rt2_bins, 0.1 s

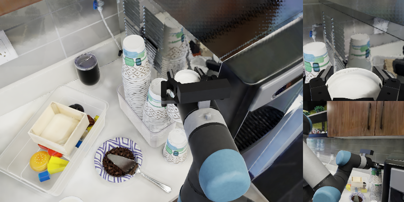R 450 -305 382, 87 -43 -26, -44 -90 0, 52. Camera 145 -5 895, 46 -32 -83, -57 -82 0

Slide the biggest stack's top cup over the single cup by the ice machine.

0 127 128 123 128 128 128 99
